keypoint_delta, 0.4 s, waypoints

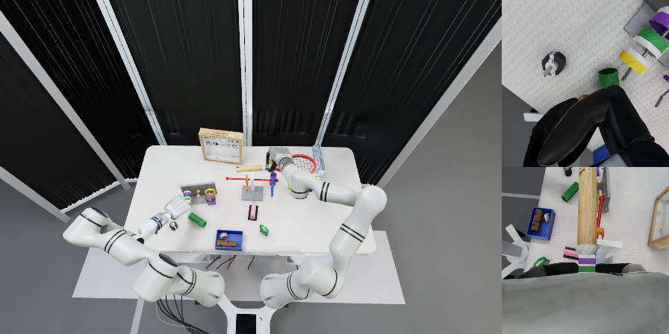R 67 939 639, -58 81 -8, -10 3 99, 19, tips -15 99 106, -32 118 133, -29 87 77, -41 86 60, -60 81 54. L -326 1152 527, 0 100 -3, 71 2 70, 15, tips 15 96 107, 40 110 135, 36 84 80, 49 85 63, 64 81 53. Camera 1255, 0 83 56, 100 1 0

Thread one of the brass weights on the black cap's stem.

R499500500498501520502499482t500499501i500498499 L460500498530495481558497495t500500500l500500500
